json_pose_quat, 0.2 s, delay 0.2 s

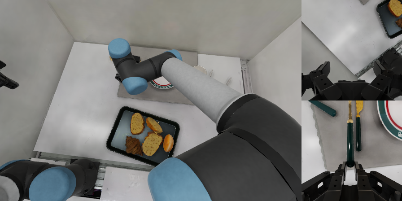R 466 148 88, 0 0 -100, -11 -99 0, 16. L 305 438 407, -1 -1 -100, -65 -76 1, 85. Camera 151 1 765, 34 4 -94, 12 -99 0
{"right": {"position": [0.466, 0.148, 0.088], "rotation": [0.002, -0.999, 0.054, 0.000], "gripper": 0.016}, "left": {"position": [0.305, 0.438, 0.407], "rotation": [0.006, 0.938, -0.346, -0.006], "gripper": 0.085}}

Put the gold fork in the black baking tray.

{"right": {"position": [0.416, 0.154, 0.096], "rotation": [0.002, -0.998, 0.055, 0.000], "gripper": 0.000}}
